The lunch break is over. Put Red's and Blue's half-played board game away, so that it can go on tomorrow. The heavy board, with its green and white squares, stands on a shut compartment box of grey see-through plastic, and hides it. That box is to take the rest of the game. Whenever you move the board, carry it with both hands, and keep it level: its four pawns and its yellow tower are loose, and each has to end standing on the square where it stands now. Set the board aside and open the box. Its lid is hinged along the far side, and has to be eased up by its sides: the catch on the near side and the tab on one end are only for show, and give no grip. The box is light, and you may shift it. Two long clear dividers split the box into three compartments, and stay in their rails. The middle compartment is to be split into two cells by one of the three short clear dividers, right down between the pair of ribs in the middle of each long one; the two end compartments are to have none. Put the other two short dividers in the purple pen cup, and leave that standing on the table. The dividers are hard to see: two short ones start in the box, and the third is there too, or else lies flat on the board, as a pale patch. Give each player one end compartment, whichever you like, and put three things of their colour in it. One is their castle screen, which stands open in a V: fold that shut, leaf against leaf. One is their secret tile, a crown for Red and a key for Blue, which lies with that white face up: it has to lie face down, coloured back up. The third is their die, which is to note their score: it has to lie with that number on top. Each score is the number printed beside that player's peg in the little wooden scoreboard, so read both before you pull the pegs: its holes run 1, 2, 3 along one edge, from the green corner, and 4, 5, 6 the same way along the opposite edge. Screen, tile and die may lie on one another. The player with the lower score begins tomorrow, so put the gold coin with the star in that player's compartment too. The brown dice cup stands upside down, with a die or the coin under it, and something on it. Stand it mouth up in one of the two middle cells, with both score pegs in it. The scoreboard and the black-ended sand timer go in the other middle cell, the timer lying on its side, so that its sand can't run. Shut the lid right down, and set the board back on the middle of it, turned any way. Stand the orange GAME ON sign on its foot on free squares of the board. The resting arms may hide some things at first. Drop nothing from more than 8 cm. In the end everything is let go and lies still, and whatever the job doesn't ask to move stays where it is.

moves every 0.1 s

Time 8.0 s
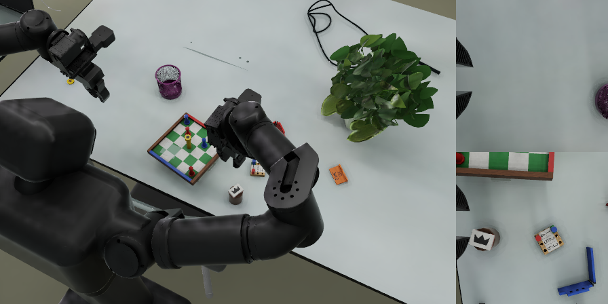C559 R502762399506599509582500442025e529671322 L405761453506599510582500443024e322702434

R482510511499501502500e499503521 L534512488497502502500
R488507508e501507514 L522509492e521490509
R487507508499501501500 L522509492e521486508
R485508511498501501500 L527508494499500501500
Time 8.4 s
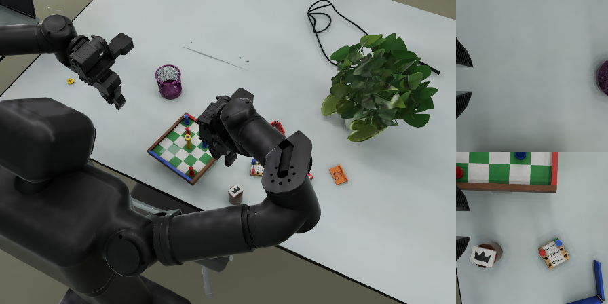C559 R496765402505600506581500441025e529672329 L416765449505600507581500442024e333699439

R482510512498501502500 L532511490498502502500
R488507509e502514513 L522508493
R487507508499500501500 L522509492498501501500e524488505
R484508511499501501500 L527511491497500502500e531486505
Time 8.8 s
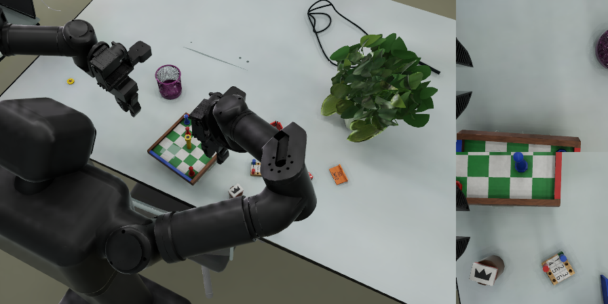C559 R491769406504600504580499440025e529676336 L428769445503600504580500440024e344698441

R482510511498501502500e502525517 L529509492
R487507508 L522507494499501501500
R489505508 L519507494
R490504508500501501500 L517508494498500501500e521493500
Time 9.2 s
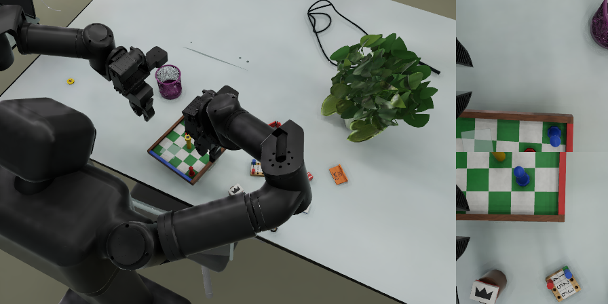C559 R486772409502600502579499439025e529682341 L437772442502600502579500439024e355697443

R490505507e500514509 L516507494e520491500
R492504505499501501500 L512504499
R493503504 L510503498
R496502505 L509503497499500500500
